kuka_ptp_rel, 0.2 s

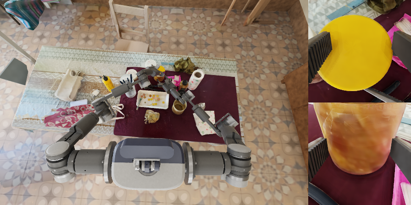R joints -63 74 44 -81 9 29 23, 672 -76 53, 79 43 -44, 48 -88 0, 70. L joints -135 -102 155 -61 -17 55 -28, 702 -68 135, 52 -42 -74, -63 -78 0, 68. Camera 21 -14 1271, 33 0 -94, 1 -100 1

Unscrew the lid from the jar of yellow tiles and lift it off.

R: GRIP(68.8)
L: PTP_REL {A1 -3.83, A2 0.63, A3 -7.20, A4 8.58, A5 -23.36, A6 -3.46, A7 36.70}
L: GRIP(67.2)
